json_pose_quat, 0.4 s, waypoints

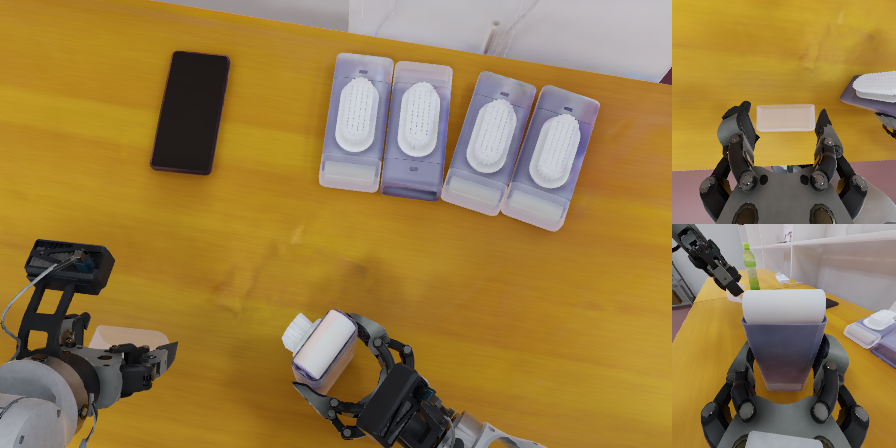R 352 84 105, 43 91 0, 91 -43 0, 82. L 313 276 131, 46 -6 -89, 7 -99 10, 82. Camera 228 45 882, 32 6 -95, 20 -98 0
{"right": {"position": [0.352, 0.084, 0.105], "rotation": [0.379, -0.597, -0.379, -0.597], "gripper": 0.082}, "left": {"position": [0.313, 0.276, 0.131], "rotation": [0.042, 0.970, 0.048, 0.235], "gripper": 0.082}}

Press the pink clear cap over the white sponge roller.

{"right": {"gripper": 0.041}, "left": {"position": [0.332, 0.187, 0.212], "rotation": [0.121, 0.983, 0.137, 0.033], "gripper": 0.041}}
